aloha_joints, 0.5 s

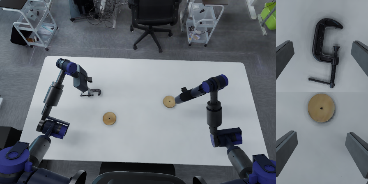R joints 134 -78 -91 -99 22 128 1, 490 -243 186, 20 15 -97, 42 -91 -6, 62. L joints 45 75 -80 -71 -37 103 51, 602 354 79, 5 -32 -95, -97 -22 2, 74. Camera 17 15 1236, 44 1 -90, 5 -100 1
[0.787, 1.315, -1.402, -1.237, -0.651, 1.796, 0.892, 0.82, 2.338, -1.369, -1.581, -1.734, 0.391, 2.233, 0.020, 0.69]

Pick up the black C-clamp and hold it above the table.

[0.769, 1.320, -1.391, -1.200, -0.663, 1.778, 0.943, 0.80, 2.352, -1.365, -1.606, -1.727, 0.412, 2.215, 0.029, 0.67]
